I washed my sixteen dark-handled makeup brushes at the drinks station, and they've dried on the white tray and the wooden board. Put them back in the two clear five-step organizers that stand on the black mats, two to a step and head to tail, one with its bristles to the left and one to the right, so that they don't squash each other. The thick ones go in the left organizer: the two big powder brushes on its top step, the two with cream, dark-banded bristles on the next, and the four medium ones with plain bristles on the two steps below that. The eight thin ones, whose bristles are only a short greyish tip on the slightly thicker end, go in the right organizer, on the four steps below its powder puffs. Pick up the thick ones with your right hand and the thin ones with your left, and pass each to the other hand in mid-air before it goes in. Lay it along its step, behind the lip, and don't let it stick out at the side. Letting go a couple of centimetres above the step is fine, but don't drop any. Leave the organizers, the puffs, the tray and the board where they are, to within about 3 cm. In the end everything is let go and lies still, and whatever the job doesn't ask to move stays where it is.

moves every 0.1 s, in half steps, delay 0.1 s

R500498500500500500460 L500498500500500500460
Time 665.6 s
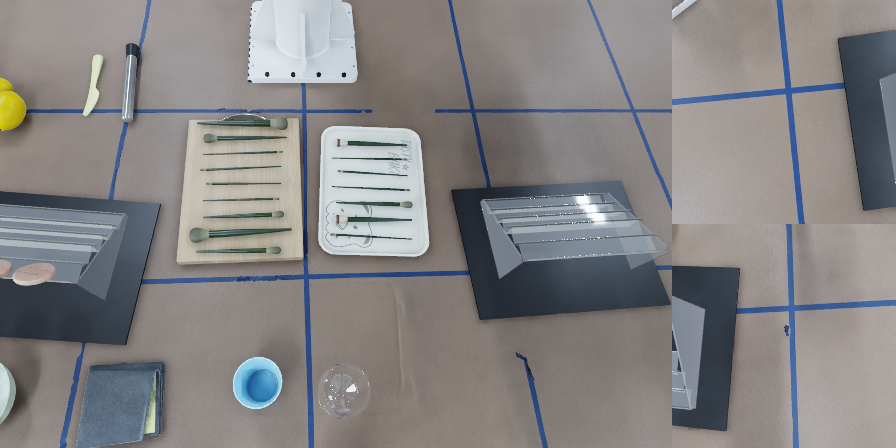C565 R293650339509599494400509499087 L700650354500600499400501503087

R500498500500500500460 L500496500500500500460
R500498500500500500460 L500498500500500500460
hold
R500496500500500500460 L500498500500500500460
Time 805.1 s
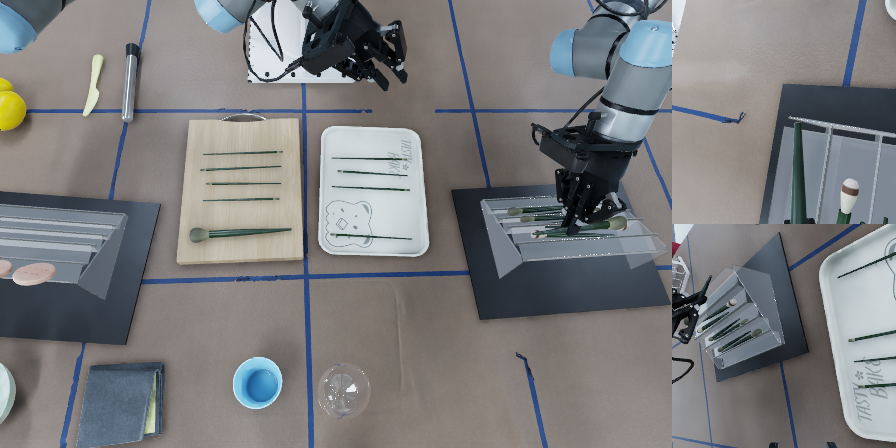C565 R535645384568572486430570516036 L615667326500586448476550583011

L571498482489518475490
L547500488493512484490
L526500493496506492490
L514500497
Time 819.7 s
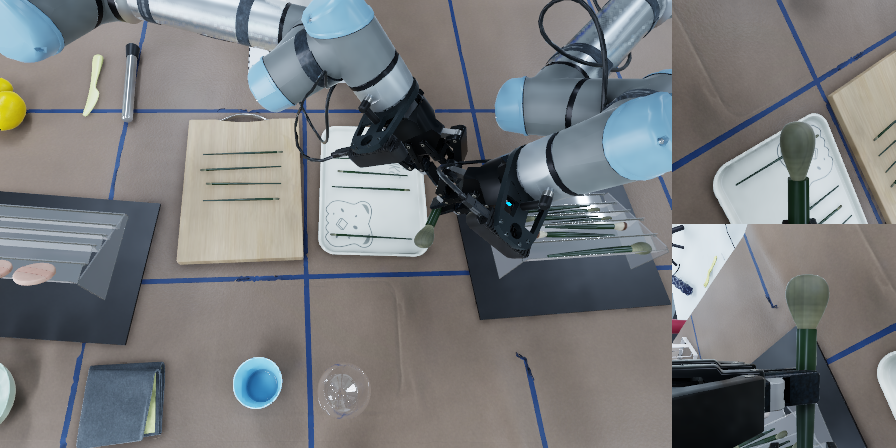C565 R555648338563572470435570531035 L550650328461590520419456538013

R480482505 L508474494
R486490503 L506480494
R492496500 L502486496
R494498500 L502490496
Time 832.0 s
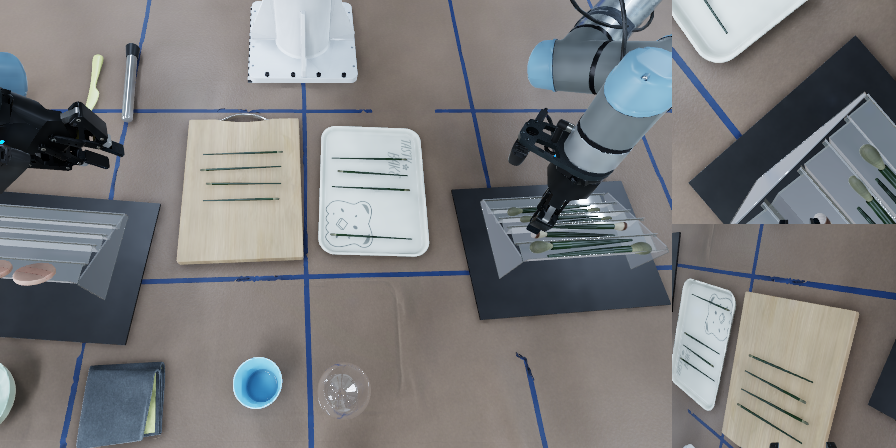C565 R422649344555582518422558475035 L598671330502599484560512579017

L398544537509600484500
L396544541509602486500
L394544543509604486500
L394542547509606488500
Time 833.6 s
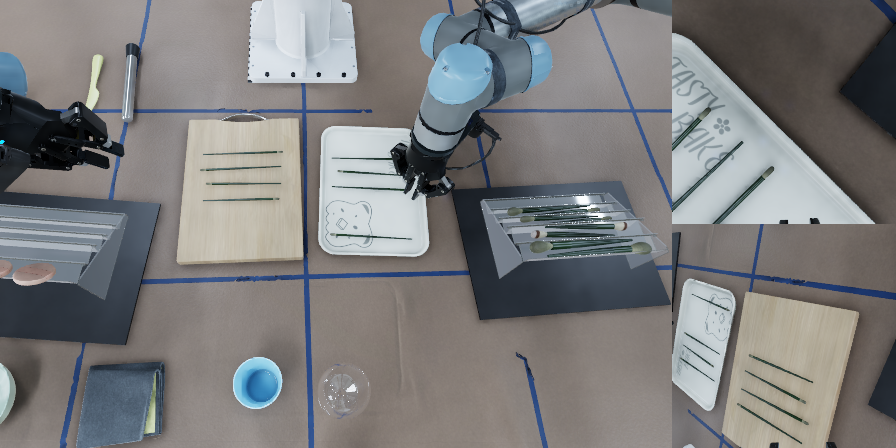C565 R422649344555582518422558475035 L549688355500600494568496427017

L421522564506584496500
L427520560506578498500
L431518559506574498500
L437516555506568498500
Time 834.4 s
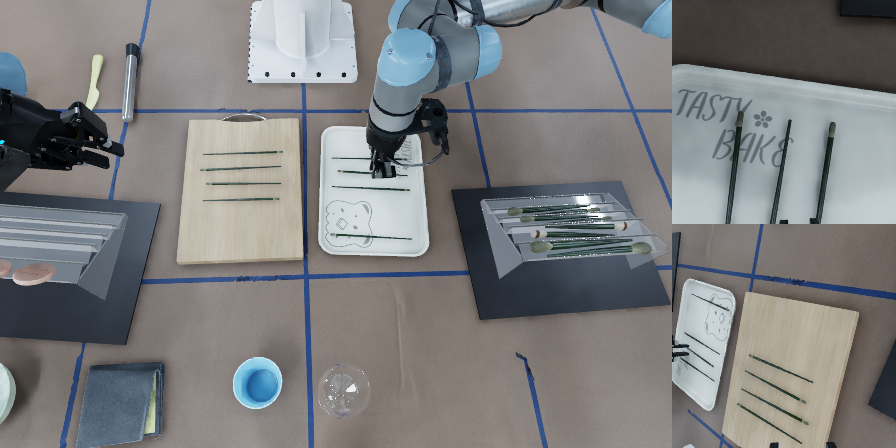C565 R422649344555582518422558475035 L532692368500600499513499401017

L471508527502530500500
L479506519502522500500
L485504513502514500500
L492502508500508500500
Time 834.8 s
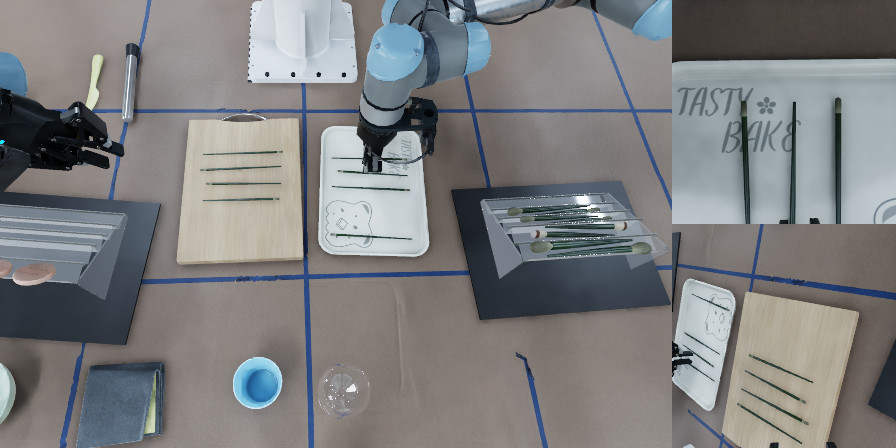C565 R422649344555582518422558475035 L529693371500600500499500400017

L494502506
L496502504
hold
hold
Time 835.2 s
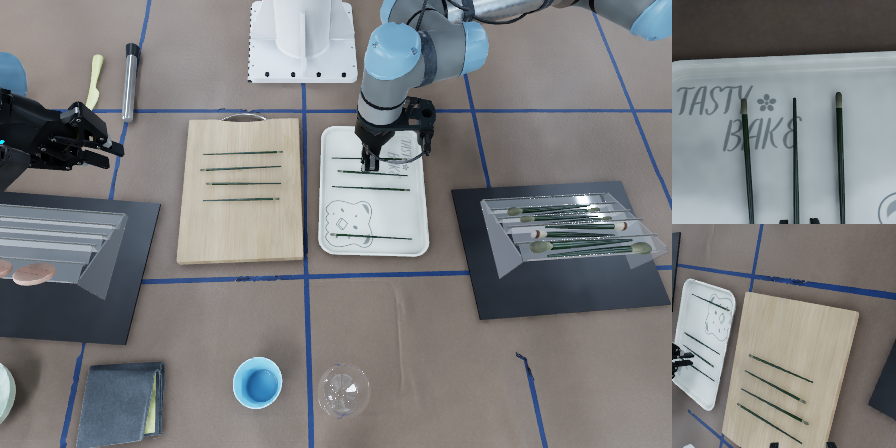C565 R422649344555582518422558475035 L528694372500600500497500400017

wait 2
L498506500
L498510498
L496514498
L498514498
L498514498
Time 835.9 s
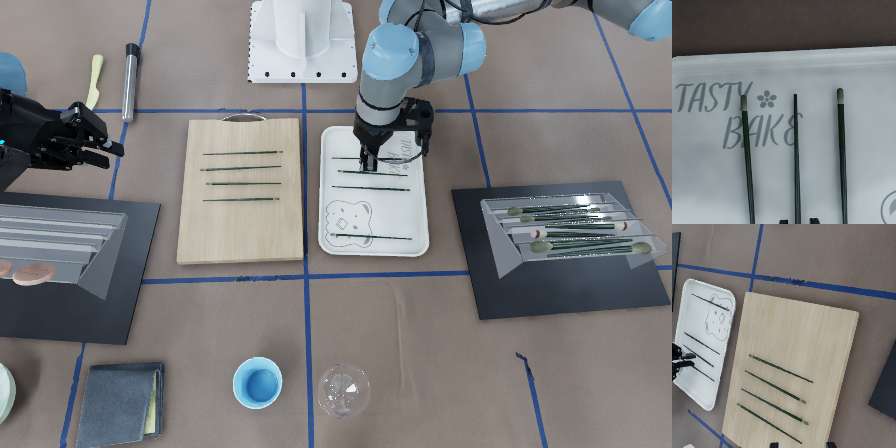C565 R422649344555582518422558475035 L527695372500600500497500400017

L498514500
L498514500
L498514500
L498512500502498500500
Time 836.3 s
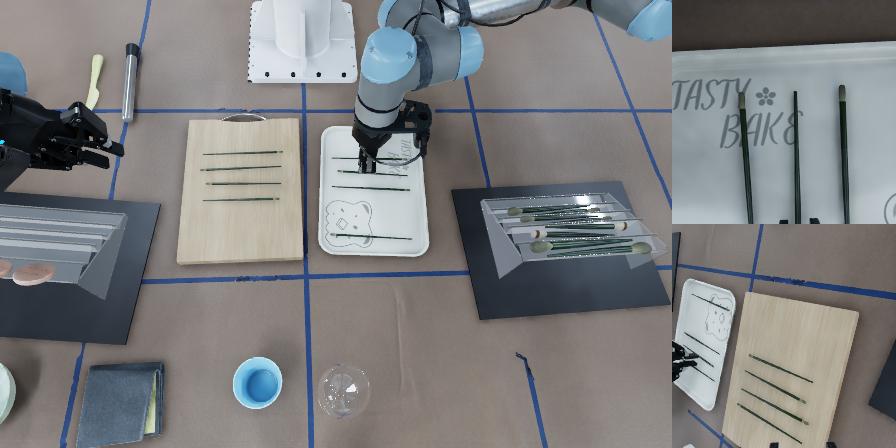C565 R422649344555582518422558475035 L527696372500600500497500400017

L498512498
L498512498
L498510498
L498510498
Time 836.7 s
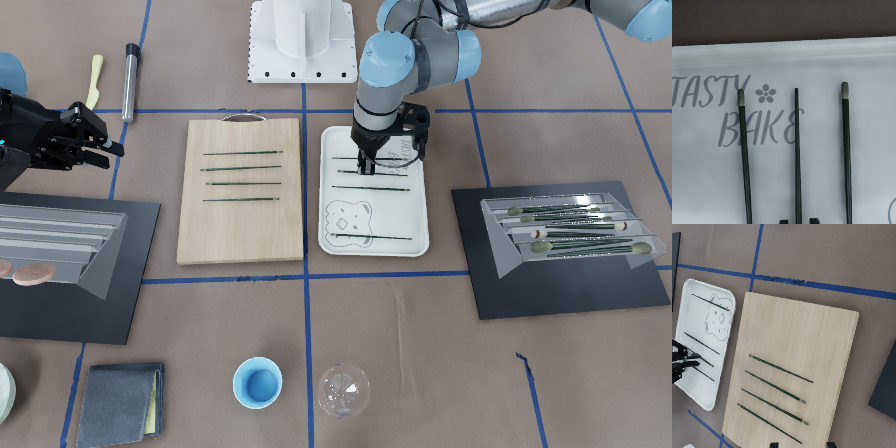C565 R422649344555582518422558475035 L527698372500600500497500400017

L498510498
L498508500
L498508500
L500508500
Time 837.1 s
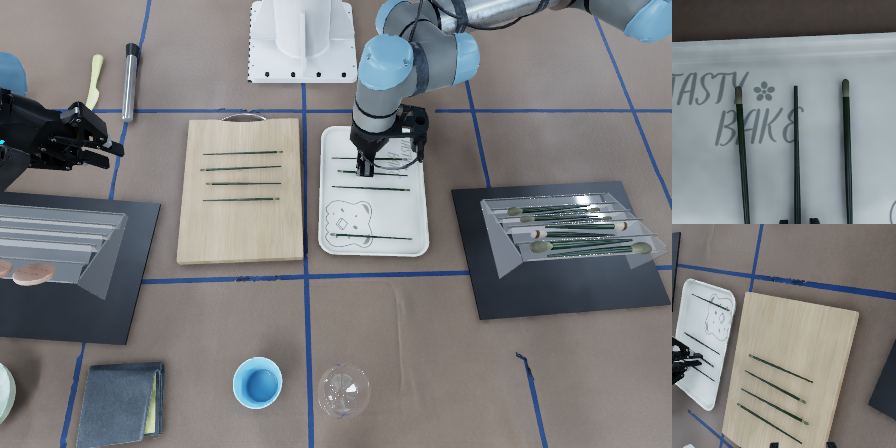C565 R422649344555582518422558475035 L526699372500600500497500400017

L500506500
L500506500
L500504500
hold
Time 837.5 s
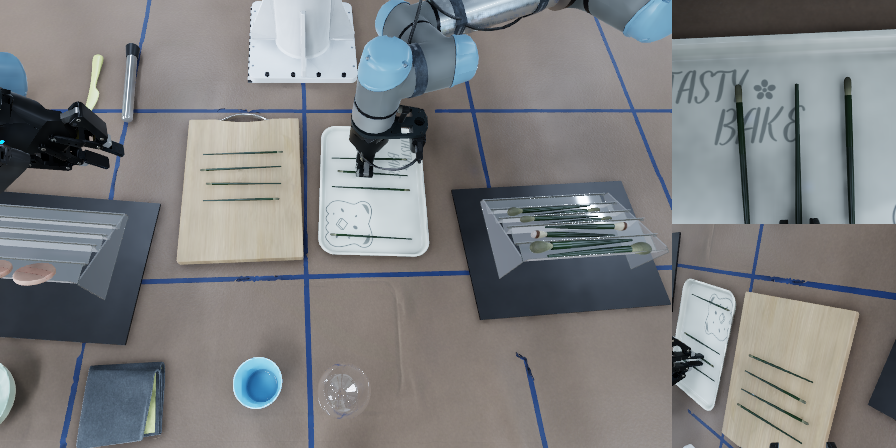C565 R422649344555582518422558475035 L526699372500600500497500400017

L502504500
L502504498
L502504498
L502504498
hold
L502502500
L500502500
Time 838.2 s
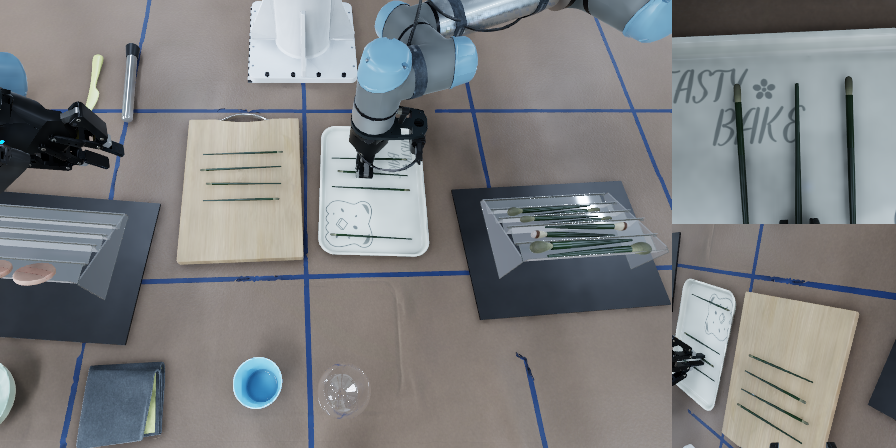C565 R422649344555582518422558475035 L526700372500600500497500400017

L500502500
L500504500
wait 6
L500502500
L500504500
L500504500
L500504500
L500504502
L500504502
L500504502
L500504502
L500504502
L500504502
L500504502
L500504500
L500504502
L500504502
L500504502
L500504502
L500504502
L500502502
L500498502
hold
hold
hold
hold
L500498500500500498483
L500498500500500500483
L500500500498500500483
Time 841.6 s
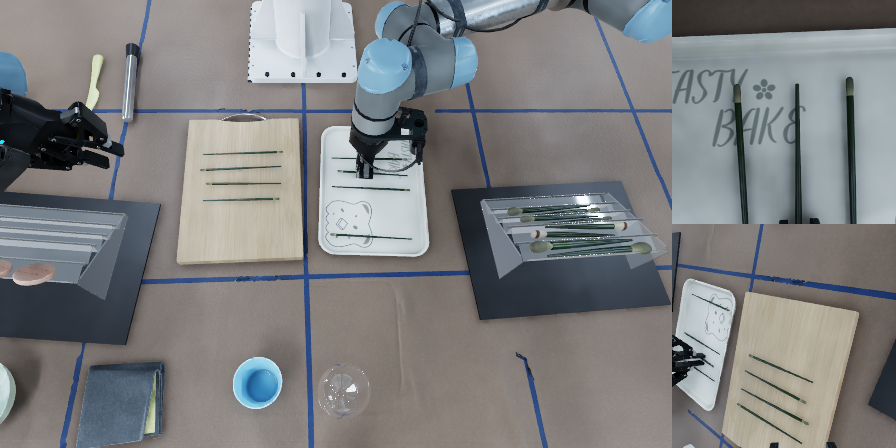C565 R422649344555582518422558475035 L526700372500600500498500400017

hold
L500490500500500500490
L502480500
L502470500
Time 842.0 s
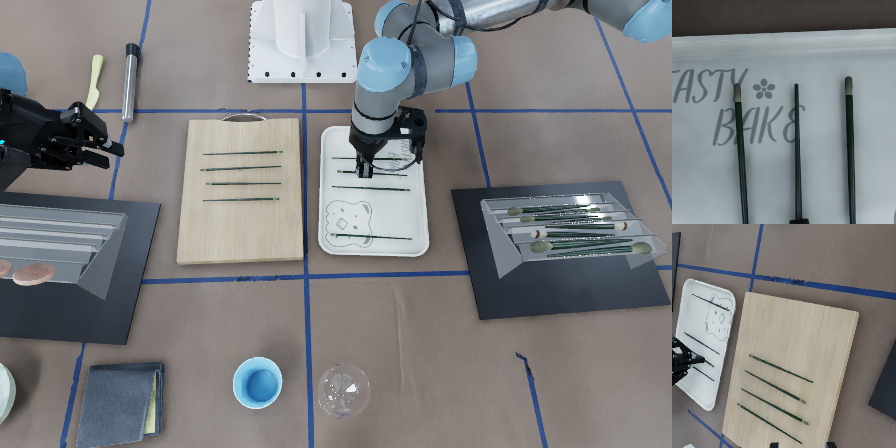C565 R422649344555582518422558475035 L526700372500600500497500400003

L502464500
L502466498
L502472498
L502482496
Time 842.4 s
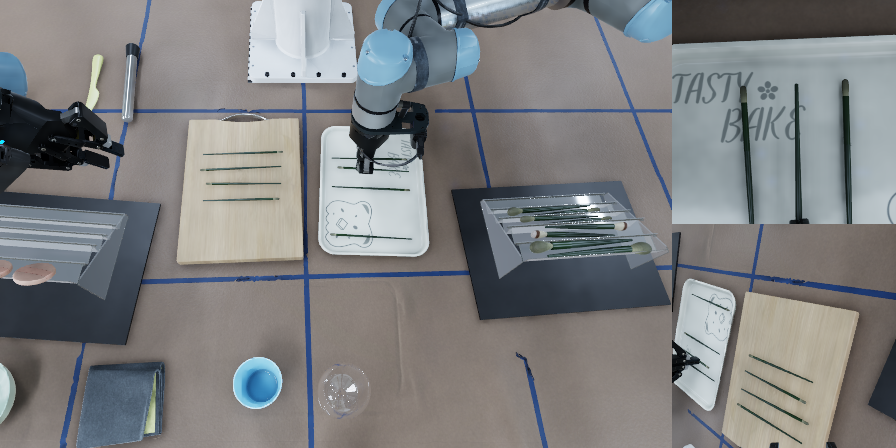C565 R422649344555582518422558475035 L526696372500600500497500400003

L502488496
L502494496
L502496496
hold
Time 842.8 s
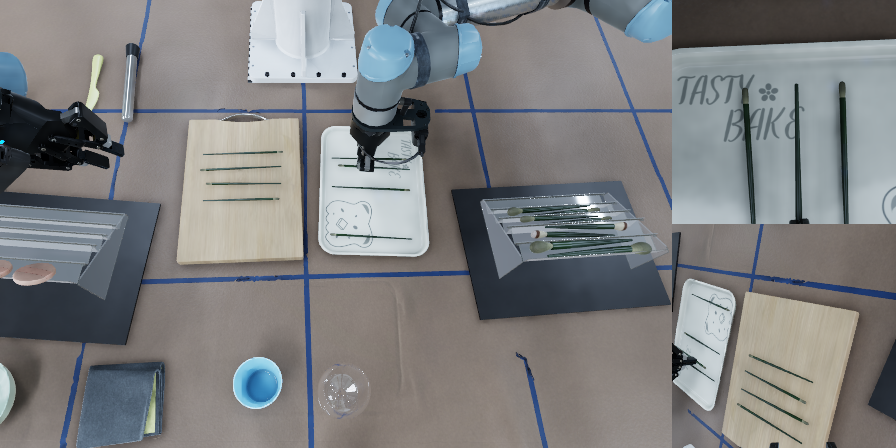C565 R422649344555582518422558475035 L526694372500600500497500400003

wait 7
L490500500498504502497
L462494494492516508497
L418482488483536517497
L369466483473556527497
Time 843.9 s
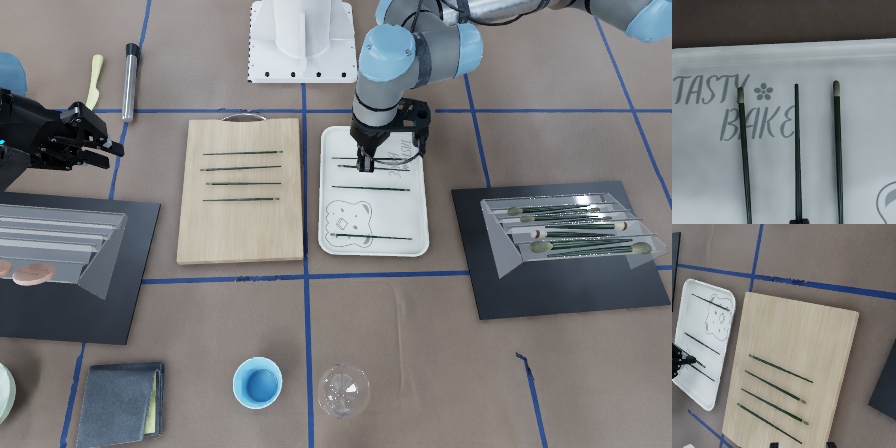C565 R422649344555582518422558475035 L525694371499600499495499400003

L323446479462576534497
L285424479450590542497
L258400484440598545497
L308416490450578536497
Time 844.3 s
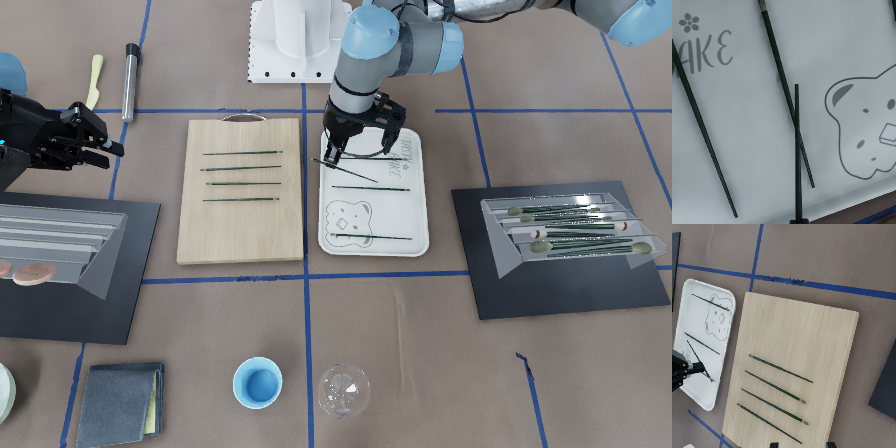C565 R422649344555582518422558475035 L506688369484598487469483407003

L304400496446576535497
L308386502442572535497
L305370506436572537497
L315364511436566535497
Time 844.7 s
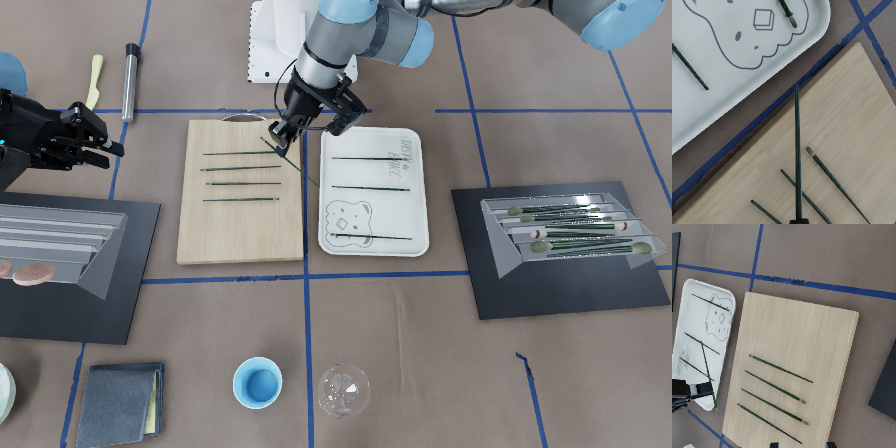C565 R422649344555582518422558475035 L481676368462589475445456429003

L343374512442554531497
L383400512455540524497
L425434510469526514497
L456462508482514509497
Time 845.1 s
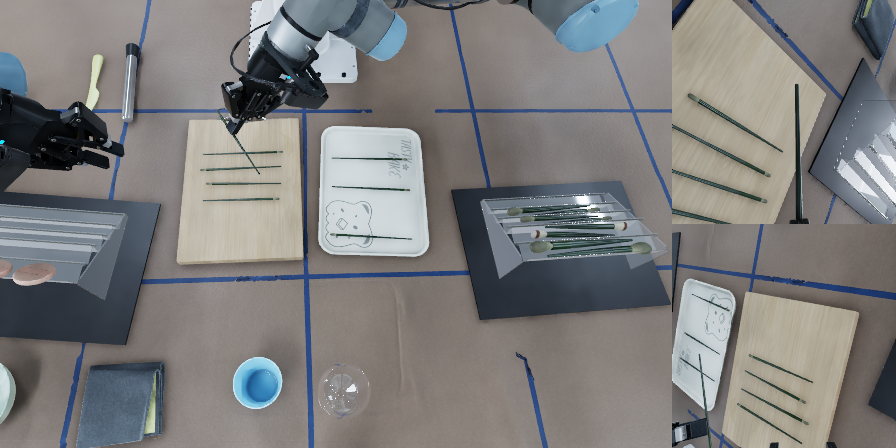C565 R422649344555582518422558475035 L462661368444576466438435456003

L478480505490508503497
L488492503
L494496504
L496498502
